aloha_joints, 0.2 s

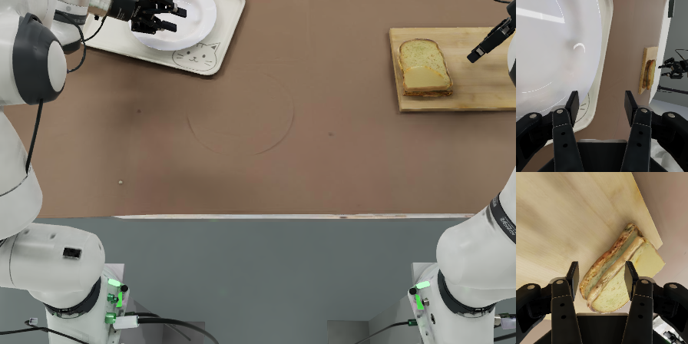R joints 1 22 -25 -106 34 96 95, 520 -488 73, -22 53 -82, -67 52 52, 50. L joints -10 22 6 -113 -72 114 40, 611 214 88, 7 -85 -52, 3 -52 85, 55. Camera -211 16 1063, 40 1 -92, 0 -100 -1
[-0.173, 0.379, 0.109, -1.966, -1.249, 1.984, 0.703, 0.63, 0.012, 0.387, -0.445, -1.845, 0.588, 1.680, 1.664, 0.57]

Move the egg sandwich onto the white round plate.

[-0.225, 0.349, 0.071, -2.004, -1.306, 2.072, 0.659, 0.62, 0.055, 0.304, -0.443, -1.938, 0.521, 1.783, 1.593, 0.57]
